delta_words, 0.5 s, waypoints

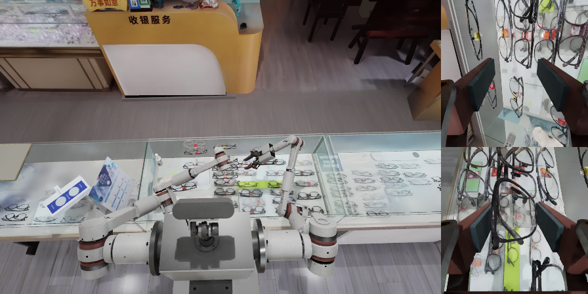R 137 1267 690, -66 75 -3, -4 0 100, 47. L -18 1193 669, -1 93 37, 1 37 -93, 50. Camera 1338, -1 84 54, 100 1 0

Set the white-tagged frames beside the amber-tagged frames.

R right 160 down 3 near 23 cw 1 close 44 L right 0 tipaway 0 open 1
